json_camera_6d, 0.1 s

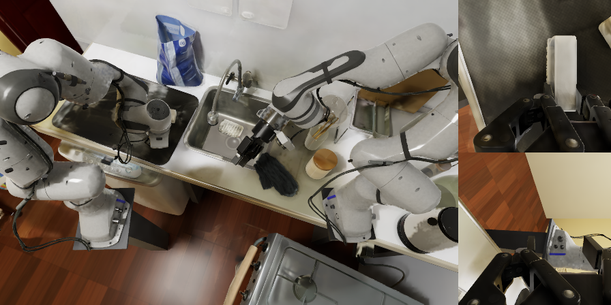R 33 37 936, -62 77 15, -41 -15 -90, 63. L -306 -65 1166, -24 20 95, 62 -72 31, 31. Camera 1070, 0 -41 -91
{"right": {"position": [0.033, 0.037, 0.936], "rotation": [0.673, 0.616, -0.409, -0.406, -0.154, -0.901], "gripper": 0.063}, "left": {"position": [-0.306, -0.065, 1.166], "rotation": [-0.744, -0.667, -0.044, 0.624, -0.717, 0.313], "gripper": 0.031}}

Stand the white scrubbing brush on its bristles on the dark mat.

{"right": {"position": [0.033, 0.037, 0.936], "rotation": [0.673, 0.616, -0.409, -0.406, -0.154, -0.901], "gripper": 0.063}, "left": {"position": [-0.310, -0.061, 1.168], "rotation": [-0.741, -0.670, -0.044, 0.624, -0.711, 0.324], "gripper": 0.000}}
